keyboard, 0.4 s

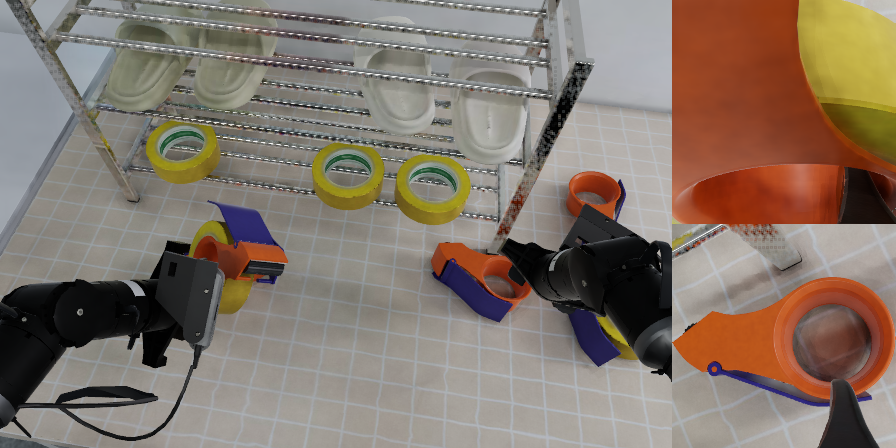R 272 638 324, 4 91 41, 83 19 -52, 40. L -169 611 282, 37 82 44, -21 54 -82, 29. Camera 768, 0 84 55, 100 0 0

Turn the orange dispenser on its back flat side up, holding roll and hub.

R> d8 f8 w7 k1 e1 l4 x1 L> a96 f30 k1 q2 j20 x29
